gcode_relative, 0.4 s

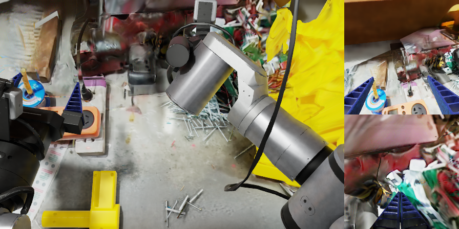R 606 -54 55, 67 -2 -74, -4 -100 -1, 4. L 445 227 192, 96 -13 -26, -14 -99 -2, 103. Camera 148 -2 835, 35 1 -94, 3 -100 0

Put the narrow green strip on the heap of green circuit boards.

T1 G91 G1 X0.9 Y1.3 Z0.6 A0.0 B0.0 C0.0 S0.0
